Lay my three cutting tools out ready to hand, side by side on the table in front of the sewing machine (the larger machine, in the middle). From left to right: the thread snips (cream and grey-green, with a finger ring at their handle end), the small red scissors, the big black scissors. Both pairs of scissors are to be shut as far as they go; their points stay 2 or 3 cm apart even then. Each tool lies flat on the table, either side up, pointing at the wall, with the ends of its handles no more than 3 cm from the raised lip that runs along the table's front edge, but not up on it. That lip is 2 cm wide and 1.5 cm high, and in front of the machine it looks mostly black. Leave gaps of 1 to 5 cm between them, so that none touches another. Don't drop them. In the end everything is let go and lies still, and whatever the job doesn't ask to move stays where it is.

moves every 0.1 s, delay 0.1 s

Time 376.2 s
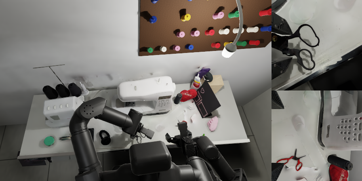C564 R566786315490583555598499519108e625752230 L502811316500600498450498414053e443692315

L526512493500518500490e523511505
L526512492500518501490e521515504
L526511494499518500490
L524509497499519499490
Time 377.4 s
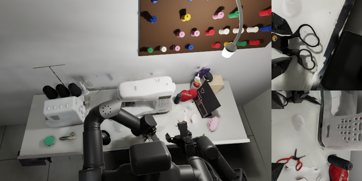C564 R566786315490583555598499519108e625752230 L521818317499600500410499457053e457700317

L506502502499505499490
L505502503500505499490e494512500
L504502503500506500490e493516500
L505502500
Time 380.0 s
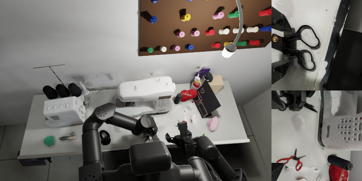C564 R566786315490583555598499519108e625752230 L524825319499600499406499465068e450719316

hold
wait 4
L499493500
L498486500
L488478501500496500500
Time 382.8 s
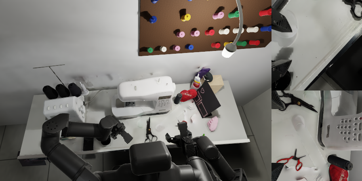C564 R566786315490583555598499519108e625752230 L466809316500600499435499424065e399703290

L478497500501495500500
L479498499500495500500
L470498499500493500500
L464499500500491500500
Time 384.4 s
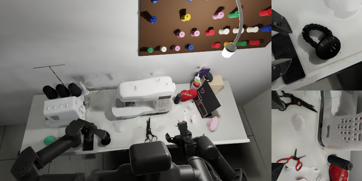C564 R566786315490583555598499519108e625752230 L420809315499600499469499405060e382710247

L478504500500494499500
L478503501501494500500
L470504502500493500500
L464506501500491500500
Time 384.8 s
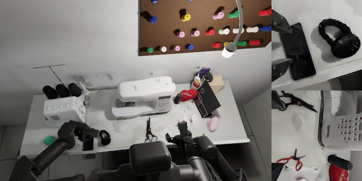C564 R566786315490583555598499519108e625752230 L409812313500600498479498402060e382713240

L477504502501494500500
L478504501500495500500
L470505501500493500500
L463506501501491500500
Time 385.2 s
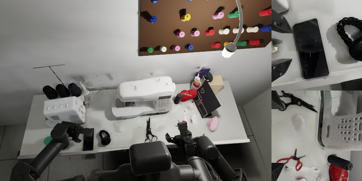C564 R566786315490583555598499519108e625752230 L398814313500600499488498401060e382714237

L478504501501495500500
L478504501500494500495
L471505501500493500495
L463506501500491500500
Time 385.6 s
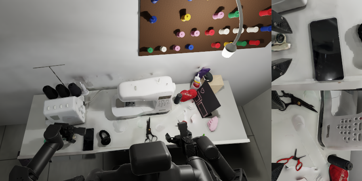C564 R566786315490583555598499519108e625752230 L386816313500600499498499400057e383715235

L477504501500494500500
L480503501500496501500
L480503501501495500500
L479504500500495500500
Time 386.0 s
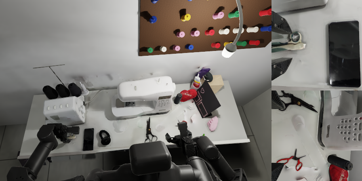C564 R566786315490583555598499519108e625752230 L377818313500600499507499400056e382715236

L483503500500496500500
L486502501500497500500
L490502501
L492502501500498500500
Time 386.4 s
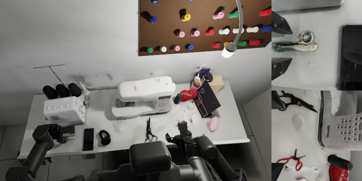C564 R566786315490583555598499519108e625752230 L371819312500600499512499401056e382714237

L493502501
L493501501500498500500
L493501500
L493501500501499500500
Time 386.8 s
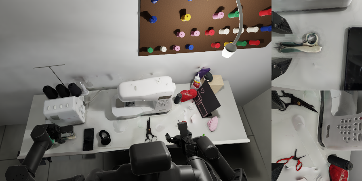C564 R566786315490583555598499519108e625752230 L368819312500600499514499401056e382714238

L495501500
L498501500
hold
hold
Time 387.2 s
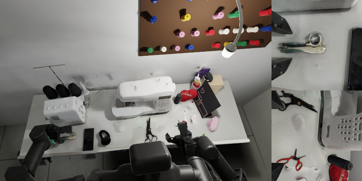C564 R566786315490583555598499519108e625752230 L367820312500600500515500401056e382714238

hold
L502502500
L503503499
L504504498499499500500
L504505497
L503506498
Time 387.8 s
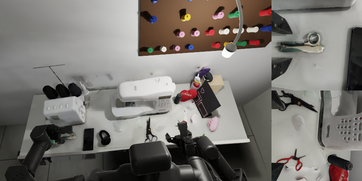C564 R566786315490583555598499519108e625752230 L368821312500600499516499401056e382714238

L501507499
L500506499
L499506499
L500506499
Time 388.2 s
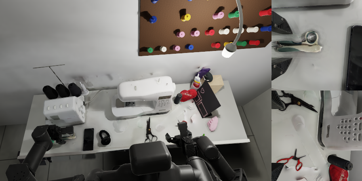C564 R566786315490583555598499519108e625752230 L368823311500600499516499401056e382713240

L500506499
L500506499
L499506499
L499506499
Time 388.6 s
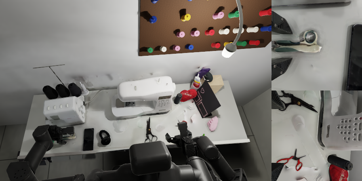C564 R566786315490583555598499519108e625752230 L368825312500600499516499401056e382713242

L500500500
L500500500
hold
hold
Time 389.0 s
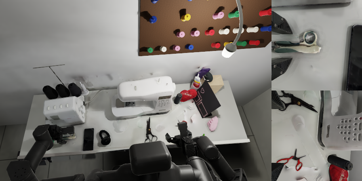C564 R566786315490583555598499519108e625752230 L369825312500600499516499401056e382713242

L499497500500500500465
L499494501500500500465
L500496501501500500460
L501499501501500500469
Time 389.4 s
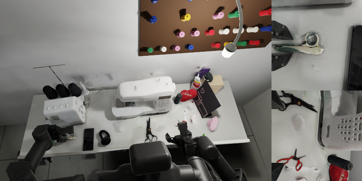C564 R566786315490583555598499519108e625752230 L368824311500600499516499401029e382713241

L501499501500500500473
L501499502500500500473
L501499502500500500473
L500494501
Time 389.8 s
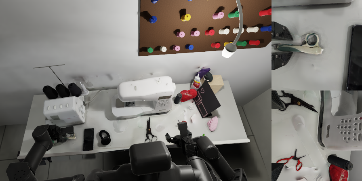C564 R566786315490583555598499519108e625752230 L368824311500600499516499401027e382713240

L500489501
L500478502
L501469502
L501479504
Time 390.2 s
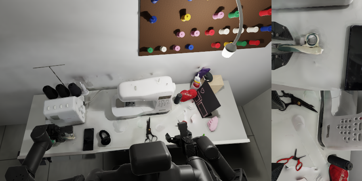C564 R566786315490583555598499519108e625752230 L368816311500600497516497401027e382714237

L501493505
hold
hold
L506497500500503500490
L513493501500506500490
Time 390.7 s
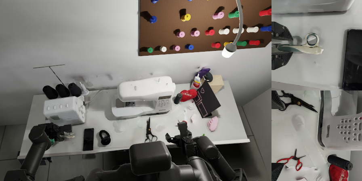C564 R566786315490583555598499519108e625752230 L369814312500600499514499401027e383715234

L523488501500510500490
L530484501501513500490
L527486501501512499490
L528490501500512499490
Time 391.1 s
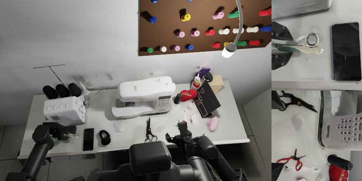C564 R566786315490583555598499519108e625752230 L379808313500600499498499400027e383716232

L532491501500514500490
L530493500500513500490
L530496500500513500490
L533499500500515500490
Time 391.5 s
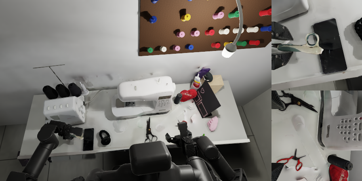C564 R566786315490583555598499519108e625752230 L390806313500600500483499402027e383716231

L530500500500513500490
L529501499499513500490
L534501499499515500490
L530501499500513500490
